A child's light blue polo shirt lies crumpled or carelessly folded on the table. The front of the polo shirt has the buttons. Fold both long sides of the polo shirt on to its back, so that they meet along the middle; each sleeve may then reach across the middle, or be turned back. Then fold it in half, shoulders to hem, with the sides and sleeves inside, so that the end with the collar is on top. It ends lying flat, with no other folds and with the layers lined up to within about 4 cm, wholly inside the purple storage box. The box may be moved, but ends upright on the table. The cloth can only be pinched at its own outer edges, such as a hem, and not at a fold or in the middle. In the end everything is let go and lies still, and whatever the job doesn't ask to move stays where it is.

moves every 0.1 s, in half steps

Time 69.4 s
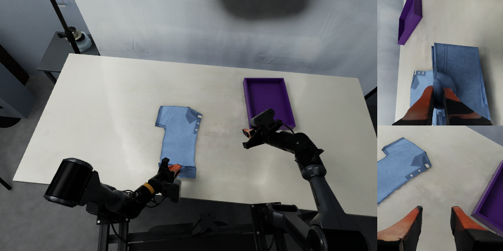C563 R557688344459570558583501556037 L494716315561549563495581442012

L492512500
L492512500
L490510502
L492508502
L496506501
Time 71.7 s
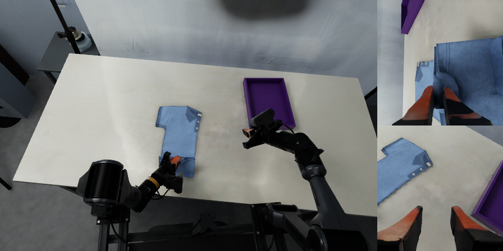C563 R557688344459570558583501556037 L493721325554546571495586449012

L513488503503502493490
L513488503503502493490
L511488504503502495490
L511488502
L508490500
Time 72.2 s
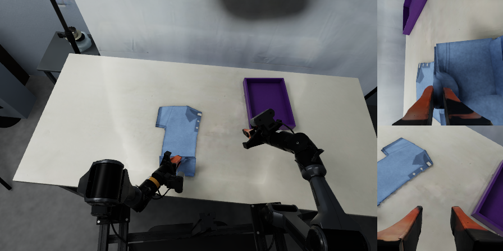C563 R557688344459570558583501556037 L494720326555544571496586449012

L508492500
L506494501
L504496499
hold
hold
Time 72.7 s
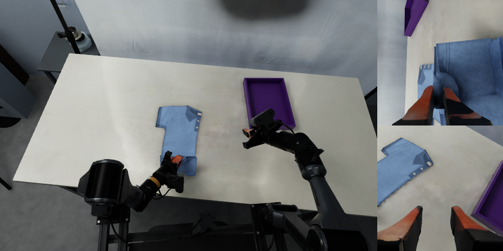C563 R557688344459570558583501556037 L495719326555543571496587450012

hold
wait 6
L497502484496502499509
L496502470492504500500
L491504459486504501500
L482512455485504505500
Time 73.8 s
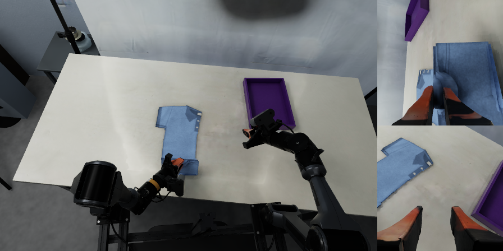C563 R557688344459570558583501556037 L496717322558543569498585448012

L478518454483502508500
L478520456485502507500
L479520460485500505500
L480518465485500505500
L481516471485500507500
